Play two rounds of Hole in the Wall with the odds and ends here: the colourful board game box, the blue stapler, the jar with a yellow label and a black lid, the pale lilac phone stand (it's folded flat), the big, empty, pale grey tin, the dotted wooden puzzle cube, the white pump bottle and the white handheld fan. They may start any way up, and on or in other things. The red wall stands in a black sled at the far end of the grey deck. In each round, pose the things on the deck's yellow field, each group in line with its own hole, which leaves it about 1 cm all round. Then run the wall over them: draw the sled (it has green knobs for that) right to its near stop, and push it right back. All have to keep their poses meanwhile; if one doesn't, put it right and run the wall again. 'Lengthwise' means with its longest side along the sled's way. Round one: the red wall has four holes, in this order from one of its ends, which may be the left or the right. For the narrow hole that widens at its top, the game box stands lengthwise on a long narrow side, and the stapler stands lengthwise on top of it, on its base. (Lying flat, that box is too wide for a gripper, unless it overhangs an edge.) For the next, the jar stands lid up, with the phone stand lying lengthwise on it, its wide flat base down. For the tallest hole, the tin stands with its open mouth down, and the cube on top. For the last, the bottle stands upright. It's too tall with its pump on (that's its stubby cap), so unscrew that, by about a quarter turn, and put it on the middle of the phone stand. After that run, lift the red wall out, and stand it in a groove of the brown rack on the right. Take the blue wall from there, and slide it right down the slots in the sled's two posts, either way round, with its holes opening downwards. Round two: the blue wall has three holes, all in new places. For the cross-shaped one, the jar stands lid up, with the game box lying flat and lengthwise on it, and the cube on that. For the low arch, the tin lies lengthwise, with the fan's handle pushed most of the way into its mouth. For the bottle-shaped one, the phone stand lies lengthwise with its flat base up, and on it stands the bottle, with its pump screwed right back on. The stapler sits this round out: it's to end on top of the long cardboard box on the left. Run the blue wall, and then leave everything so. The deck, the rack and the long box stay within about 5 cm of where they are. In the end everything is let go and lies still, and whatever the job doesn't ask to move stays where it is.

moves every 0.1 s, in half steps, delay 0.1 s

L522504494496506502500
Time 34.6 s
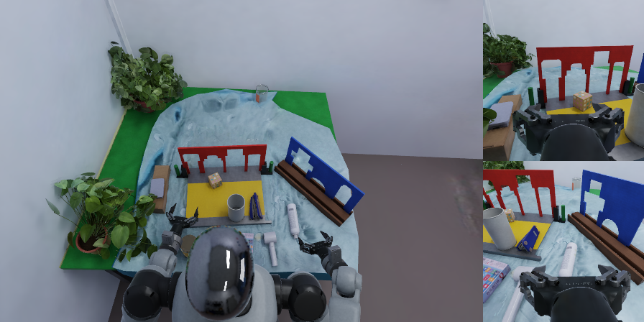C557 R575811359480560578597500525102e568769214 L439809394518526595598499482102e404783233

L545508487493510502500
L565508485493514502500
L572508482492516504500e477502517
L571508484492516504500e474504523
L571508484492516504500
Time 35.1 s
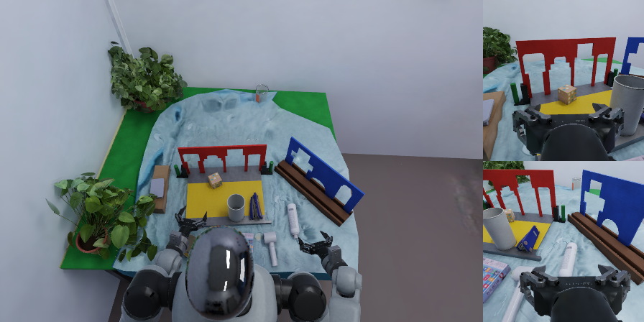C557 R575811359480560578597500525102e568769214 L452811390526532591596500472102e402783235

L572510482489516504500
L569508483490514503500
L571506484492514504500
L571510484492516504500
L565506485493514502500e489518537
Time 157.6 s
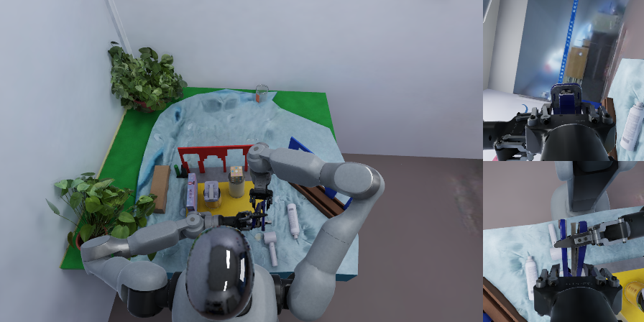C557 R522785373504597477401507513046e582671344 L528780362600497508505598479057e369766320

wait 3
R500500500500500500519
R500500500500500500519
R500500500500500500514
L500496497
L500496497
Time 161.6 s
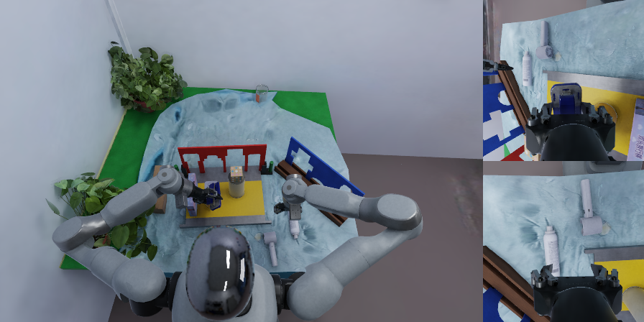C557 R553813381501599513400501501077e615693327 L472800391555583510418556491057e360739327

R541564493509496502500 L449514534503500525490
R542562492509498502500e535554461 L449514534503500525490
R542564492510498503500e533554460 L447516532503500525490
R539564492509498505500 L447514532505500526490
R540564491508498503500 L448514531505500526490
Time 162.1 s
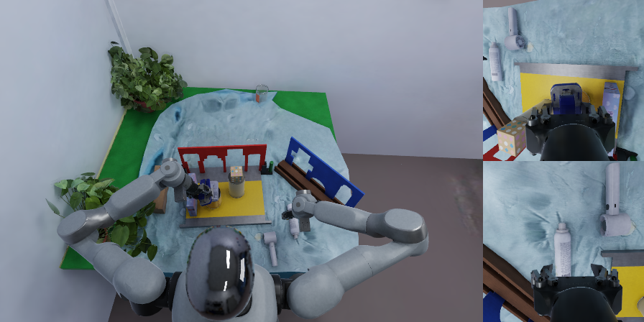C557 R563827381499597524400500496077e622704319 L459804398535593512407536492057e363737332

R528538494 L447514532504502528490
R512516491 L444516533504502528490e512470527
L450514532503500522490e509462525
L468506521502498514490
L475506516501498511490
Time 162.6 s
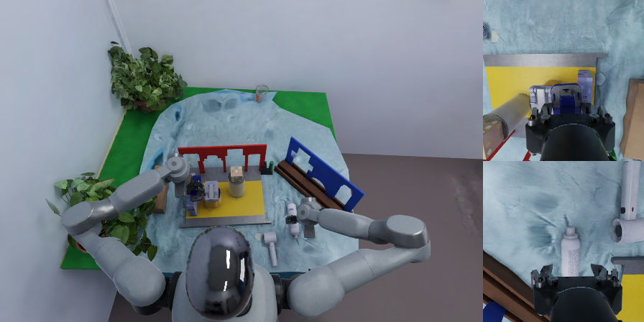C557 R568834380498597526400499496077e624707316 L448808404515598514401516494057e366733338

L475506516503500512490
L471506518503500512490e505464514
L478504516501500511490e505454514
L479502514503498510490
L483502509501500508490
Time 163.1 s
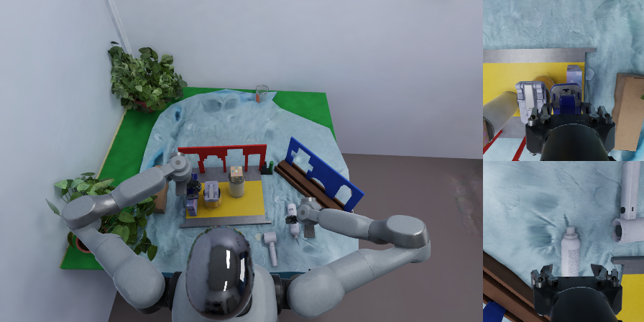C557 R568834380498597526400499496077e624707316 L442809407505599516400506495057e367727341

L483502509499500507490
L486500512501500506490e505466509
L484502511501498506490e504458508
L484500511502498507490
L491500505
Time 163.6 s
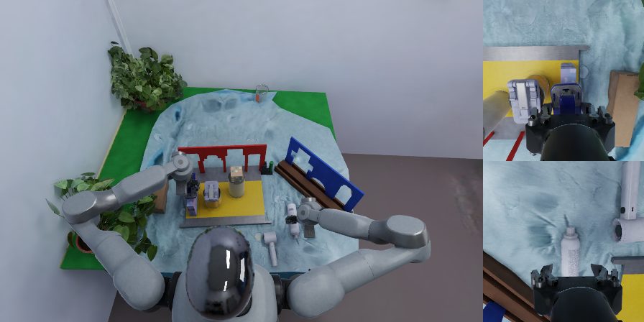C557 R568834380498597526400499496077e624707316 L440810408500599516400501495057e369722343

L495498504
L496498505
L496498505
L496498505
L496498505
L496498505
L496498505
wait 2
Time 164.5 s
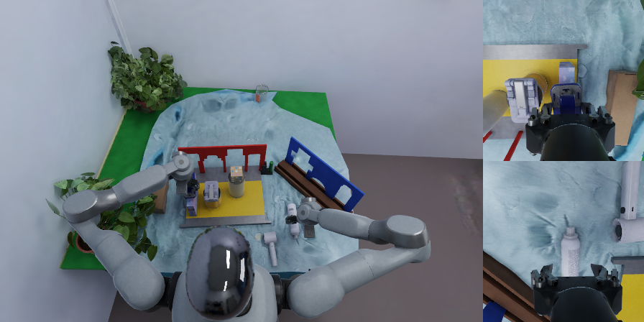C557 R568834380498597526400499496077e624707316 L439810409499599516400500494057e369722343

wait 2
L498508499500508500490
R502500501 L498516496500514500490
R502500501 L498524493498508499490
R502500501 L499524494e502486501
L500520497e504480505
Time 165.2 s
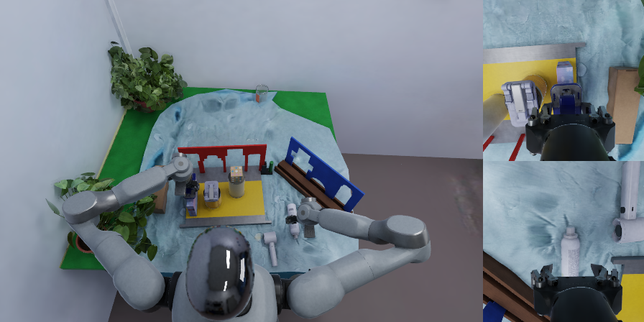C557 R568834380498597526400499496077e624707316 L439813409500599516400500500057e369722343

L497514500
L500512500
L501514498
L500516497
L500516497e504488505
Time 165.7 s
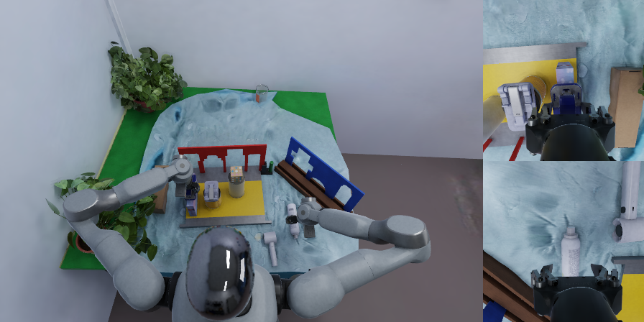C557 R568834380498597526400499496077e624707316 L438816409500599517400500500057e369720343

L501510498e504484505
L500504497
L498504496
L500504497500500500518
L500504497500500500518
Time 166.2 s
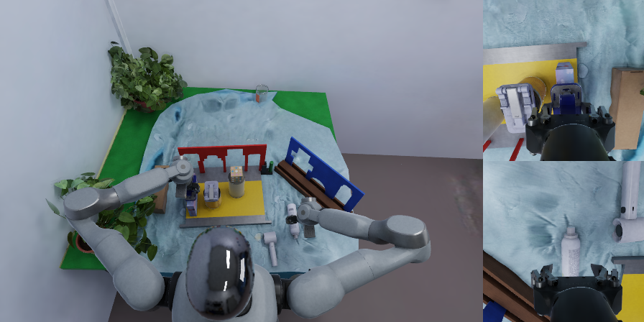C557 R568834380498597526400499496077e624707316 L439817409500599517400500500057e370719344

L500504497500500500516
L500504497498500499506
L499504494
L498504496
L498504496
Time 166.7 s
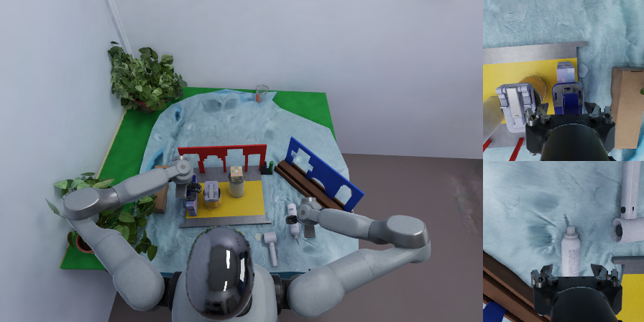C557 R568834380498597526400499496077e624707316 L439817410500599517400500500074e369718344

L499504494
L499504494
L498504496
L498504496
L499504494
L499504494
L498504496
L498504496
L501504496
L501504496
L498504496
L498504496
L501504496
L499492494
L499480492
L500454490
L501436486
L502454491
L502454491e498464493
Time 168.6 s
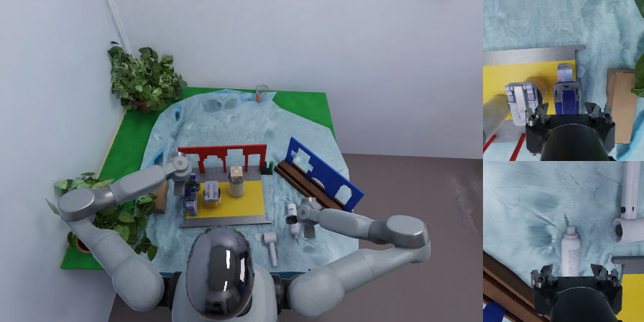C557 R568834380498597526400499496077e624708316 L438808408500599517400500500074e368715342

L499444484e497454490
L499448494
R498524503 L497468490
R498550506 L497472488
R501564508 L501480493e502470497
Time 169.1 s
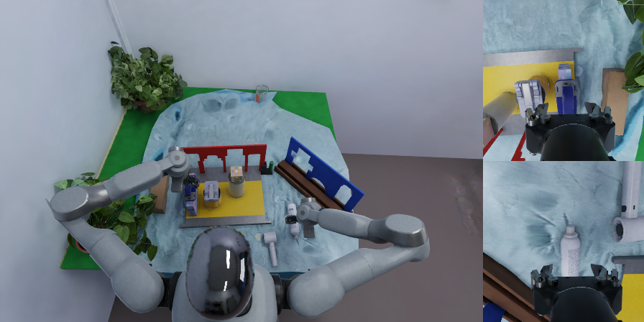C557 R567837381497596526400498496077e623708318 L438797406500599516400500500074e367708340

R501562511 L502494497e506468499
R501548511 L498504496
R501538508e492526519 L500504497
R501520506501500498460e498520506 L502502497
R500508500500502500460 L502502497e504490501
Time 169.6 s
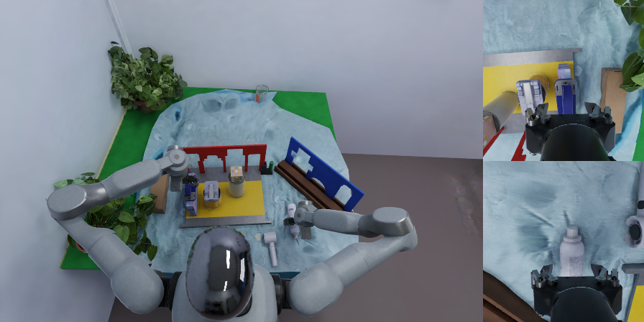C557 R567848383498597526400499496077e620713326 L438795406500599517400500500074e368703340

R500500500500502500460 Le503490500
R500500500500500500460
R500500500500500500460 L500502497
R500500500500500500460 L501502496
R500500500500500500460
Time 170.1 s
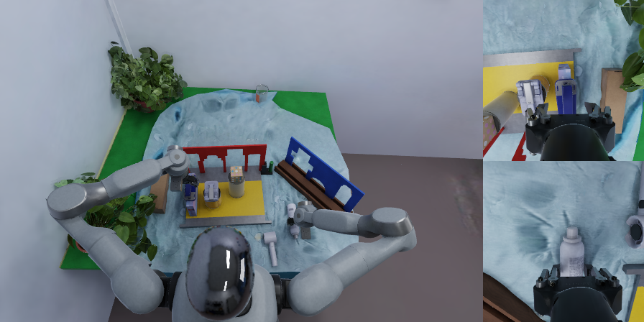C557 R567849384498597526400499496044e620714326 L438795405500599517400500500074e368702340

R500490500
R500478500
R502470501
R500470503 Le506482502
R499474502 Le507478501
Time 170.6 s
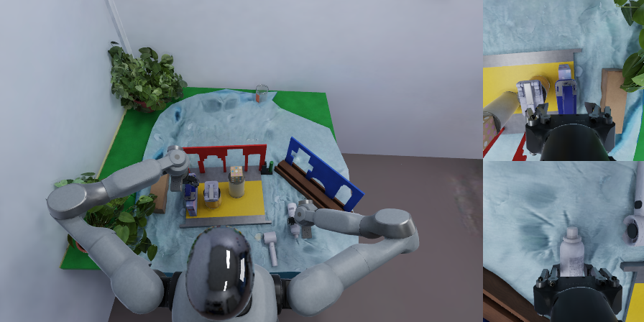C557 R568845383498597526400499496044e621713324 L439795405500599516400500500074e368702340

R499478502
R499482502
R500484503
R499484502
R499484502 Le508482503
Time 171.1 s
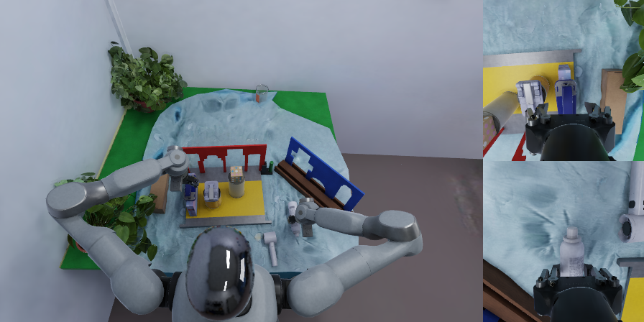C557 R567841383498597526400499496044e622711322 L438795405500599516400500500074e369699339

R499486502 Le509480502
R500492503
R502496501
hold
hold
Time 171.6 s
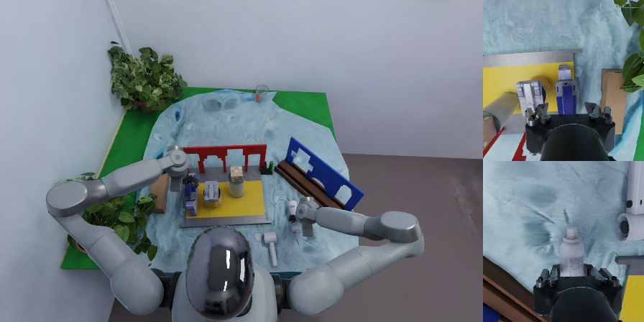C557 R567839383498597526400499496044e622710321 L438795405500599516400500500074e369697339

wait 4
R487496500498506506490 L515498494503508500486
R476492502494512511490 L528494486504516498486
R459484507491520518490 L548490474507528498489
R453480509489524524490 L562488469510536497500
R449478511488524526490 L567488463510538497500
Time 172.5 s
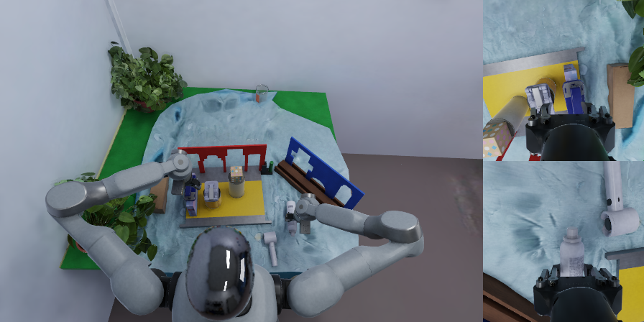C557 R562837383490597521401489508044e622710321 L445794402504598520401501514060e369697339

R449480511488526526490 L567488463508538496500
R446480511488526526490 L567490463508538496500
R447480510488526526490e503518500 L565490462510538497500
R448480508489526524490e504520498 L566490460508538499500
R449480506488526526490 L566490460508538499500
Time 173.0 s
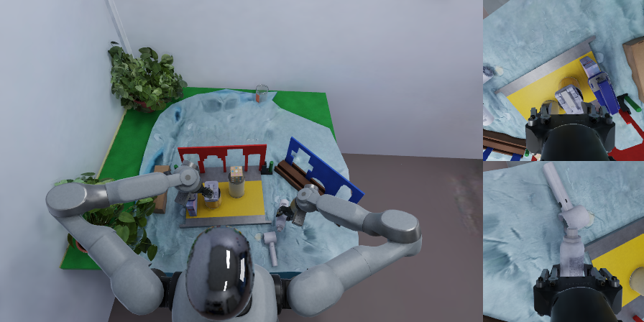C557 R549832384473595514409470530044e622711322 L460791396513596526410501543060e370697340

R449480506486526525490 L567490463510538497500
R450480509488528526490 L565492462508538496500e515482509
R448480508488526526490 L565492462508538496500e520474510
R448482505488526526490 L560490465508538499500
R450480509488526526490e504524495 L561490464508538499500
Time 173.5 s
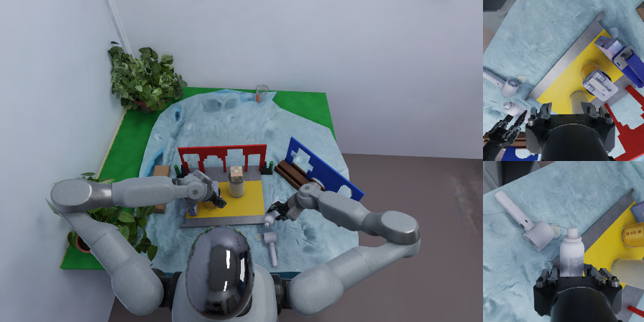C557 R535826385453588511430456557044e622715321 L479788386526593527431498573060e374694343

R448480505486526525490e505528494 L563488465510538497500
R449480506486528525490 L537496475506522499500e521468506
R448480505488528526490 L510500490e520452498
R448480505488526526490 L498500503
R448480502486526525490
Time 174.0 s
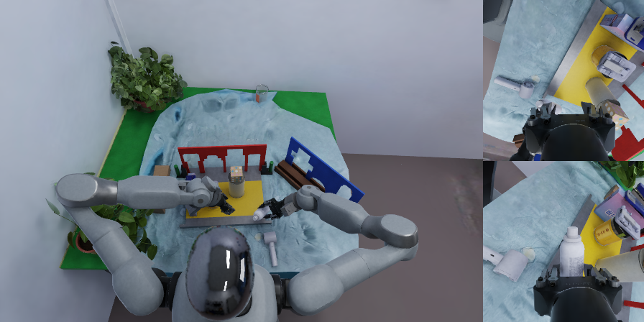C557 R522821386438577515458451576044e623719320 L489786381532591526447495585060e379688345

R446480504488526526490 Le513462493
R443480502486526527490 Le517450488
R446482501485526526490 L496498505
R446480501486526525490e501534496 L496500502
R449482501489522524490e499534494 Le516466489
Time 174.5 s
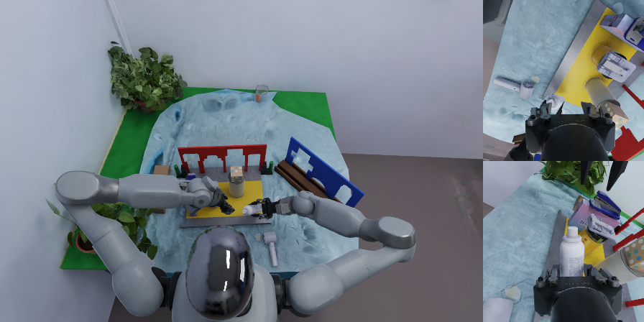C557 R509816388426564523489455589043e623724320 L489786381532591526447494585060e382682344

R454482497490518523490 Le520454488
R466488501492516517490 L498500503
R477492500495510509490 L496500502
R480494497495506509490 Le515472491
R480492500495508509490 Le521464489
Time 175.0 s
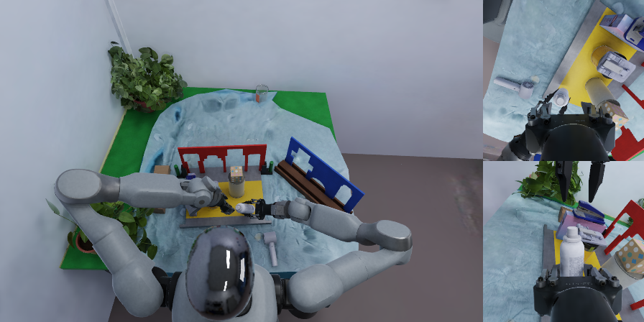C557 R501813388422554530508461592043e623729320 L489786381532591526447495585060e384676342

R478492498495508509490
R481492498497506508490
R483494499497504508490 Le516478492
R483494499496506505490 Le520470490
R483494499498506506490
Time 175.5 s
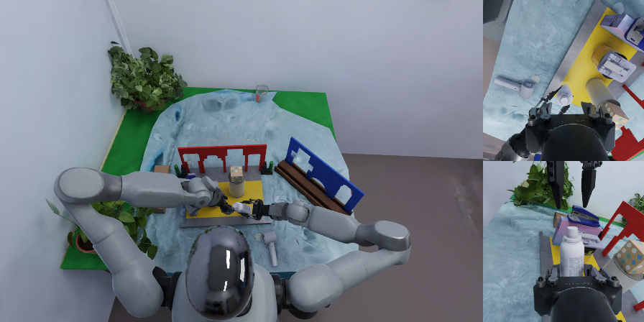C557 R497811389420551533516465592043e622730320 L489786381532591526447495585060e388670341

R484494498498504506490
R488498499
R493498499 Le508488496
R496498499 Le508488496
hold
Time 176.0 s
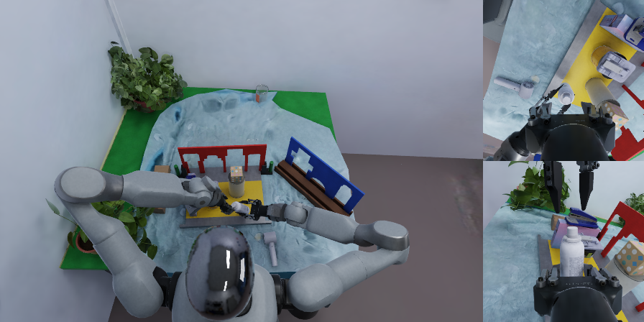C557 R495811388420549534519466592043e622731321 L488786381532591526447494585060e390667340

hold
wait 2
L508516506
L513528510
L513534510500500497500
L507520508
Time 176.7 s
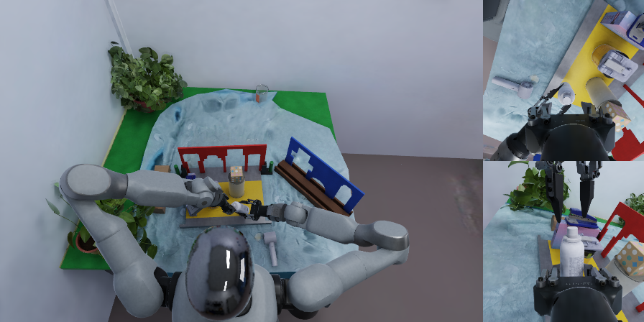C557 R495811388420549534519466592043e622731321 L490789382533591526447494585060e393668342

L503518502e517498511
L506516505e521496512
L504516505
L504514505
L503514502
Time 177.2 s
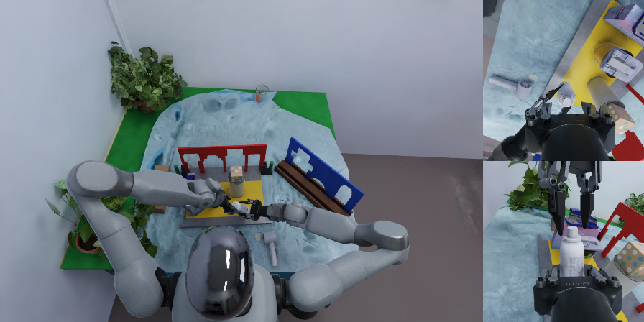C557 R495811388420549534519466592043e622731321 L492793384534590526447495585060e395669345

L503514502
L505516504
L503510502500500503460
L500504500500500503460
L500502500500500500460
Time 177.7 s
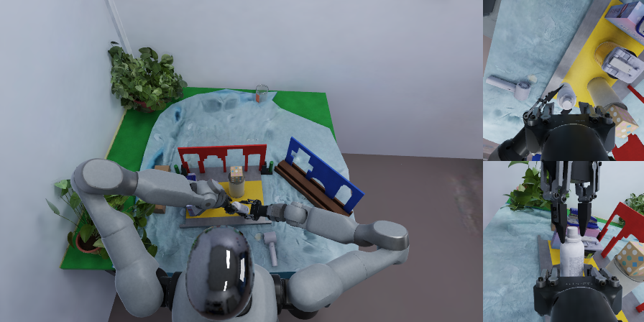C557 R495811388420549534519466592043e622731321 L493796384533591526447495585041e398670347

L501500498500500500469
L501500498500500500470
L501500498500500500470
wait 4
L501500498495492496490
L501500498492482494490
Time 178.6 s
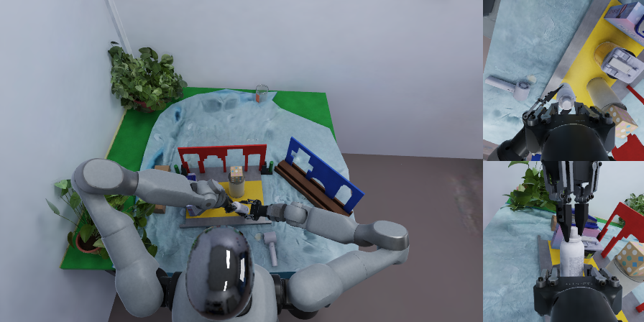C557 R495811388420549534519466592043e622731321 L492796385532591527446495584031e398670348

L500502500486462489490
L500500500481448482490
L500500500479444481490
L500500500478442483490
L503500500478442483490e479534511
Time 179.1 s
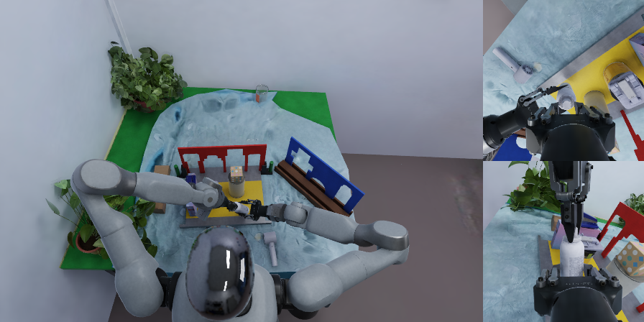C557 R495811388420549534519467592043e622731321 L492796384533591526418514555031e395673348

L503500500478442483490e474540510
L503500500479442481490
L503500500479442481490
L501500498478444483490
L503500500478444483490
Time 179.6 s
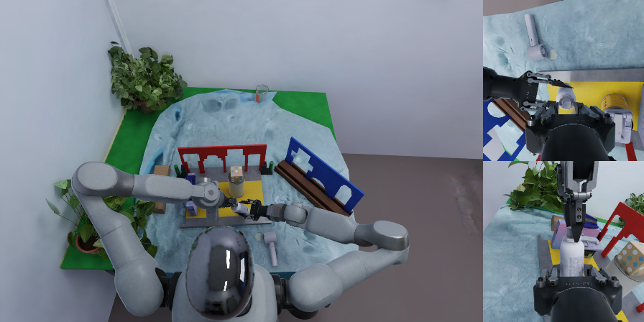C557 R495811388420549534519467592043e622731321 L492796384533591526406534501031e391681351

L503500500479442481490e477546507
L503500500479442481490e474550508
L504500498478442480490
L504498498476442482490
L504498498478442483490
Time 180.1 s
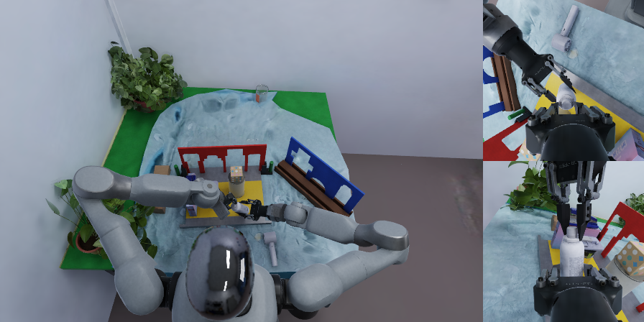C557 R495811388420549534519467592043e622731321 L492796383533591526427542446031e386690352

L506498499479444481490
L504498498489468489490
L502496497496492495490e505474494
L498486496
L495476494
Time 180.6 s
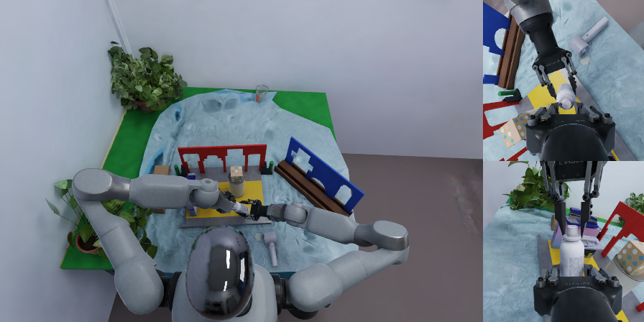C557 R495811388420549534519467592043e622731321 L492795383534590526452540422031e384694352

L490458487
L482446484e487442462
L489464491e495452471
L493488502
L498502499
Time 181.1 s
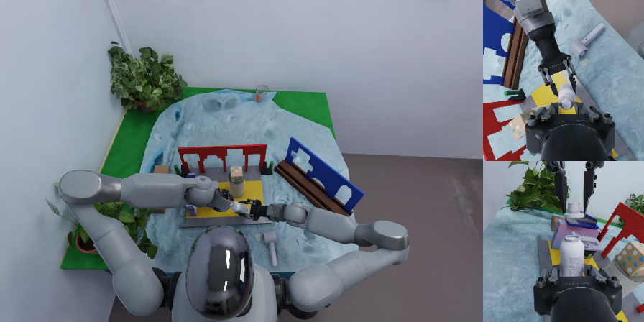C557 R495810388420549534519467592043e622731321 L490787380535590526452541422031e382685346

L500500500
hold
R509502507499508504490 L488508516498508506490
R516504512497514508490 L477518530496516512490
R528508516495522514490 L464524553496520515490
R531506522495528516490 L459526559494524518490e531474509
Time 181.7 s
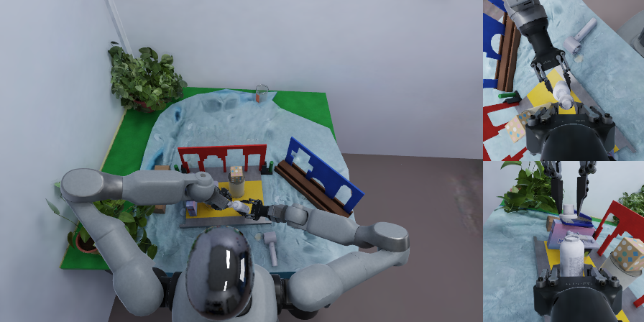C557 R496811390420546539527469591043e623732319 L487790383532593521443536426031e384683347

R526508512495520509490 L469518547496514512490e525480507
R523506513497518510490 L468516551497516513490
R530502520496524515490 L461524551495524516490
R526510512496520512490 L469518547497516513490
R526508515496520512490 L469520544497516513490
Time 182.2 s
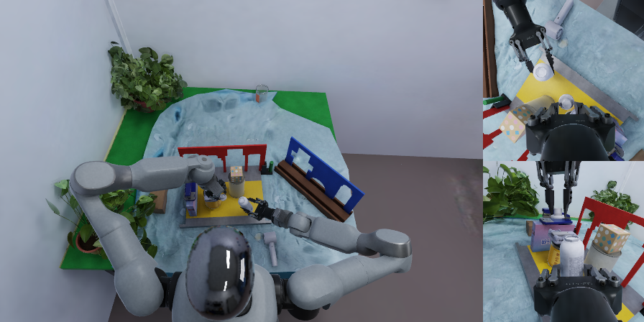C557 R503812395425539553548476585043e624735314 L479795394522597511426524438031e391680350

R530506520496524515490 L463526547495524516490
R526508515497518510490e503518482 L469520544496514512490
R526508515495520509490e502520481 L469520547496514512490e521520522
R531504522495526514490 L462526549495524516490e529524528
R523504513496518512490 L471520541496516512490
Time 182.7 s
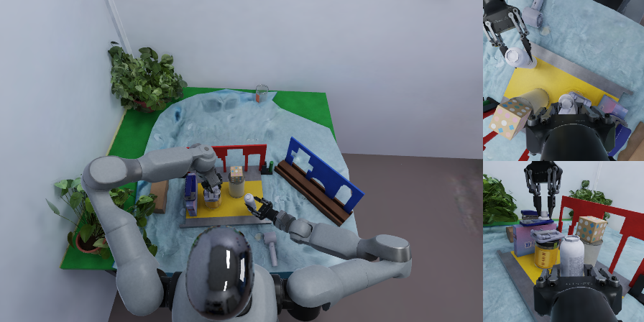C557 R509813400432533566565485574043e625738311 L471800403511599504413512452031e397682355

R523506513496520512490 L471520544496516512490
R531506522496526515490 L464526546495522516490
R521506512497518510490 L471522538497514513490
R517508511497516510490 L484528523499504504490
R522506517497520513490 L491538511499502502490
